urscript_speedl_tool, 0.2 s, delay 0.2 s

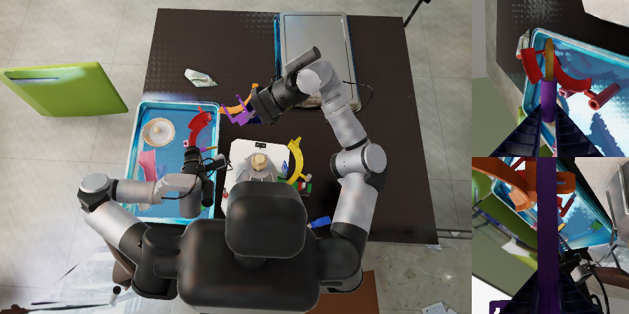R 20 951 494, -64 77 -1, 53 44 -72, 22. L -153 1119 448, 1 64 76, 19 75 -63, 17. Camera 1341, -1 94 35, 100 1 0

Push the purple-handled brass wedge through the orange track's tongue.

speedl(in_tool([-0.085, -0.058, 0.036, 0.16, -0.22, 0.65]), a=5) # right
rq_move(255) # right
speedl(in_tool([-0.004, -0.088, 0.011, 0.62, 0.16, 0.13]), a=5) # left
rq_move(255) # left
